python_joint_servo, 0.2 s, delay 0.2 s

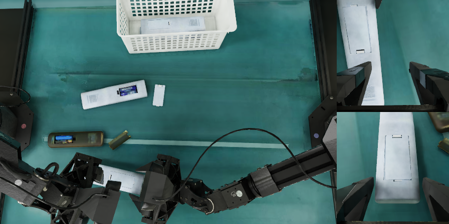R joints 25 29 12 91 -30 -68, -138 82 65, 19 80 -57, 98 -22 1, 49. L joints -32 -7 35 8 47 -22, -165 165 111, -5 -28 -96, -97 26 -2, 39. Camera -164 3 809, 26 0 -96, 1 -100 0
right.servo_j([0.443, 0.501, 0.205, 1.584, -0.532, -1.190])
right.gripper.move(0.049)
left.servo_j([-0.555, -0.114, 0.606, 0.144, 0.814, -0.382])
left.gripper.move(0.039)

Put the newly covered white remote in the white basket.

right.servo_j([0.279, 0.320, 0.375, 1.517, -0.341, -1.256])
right.gripper.move(0.033)
left.servo_j([-0.578, -0.119, 0.600, 0.156, 0.826, -0.419])
left.gripper.move(0.040)
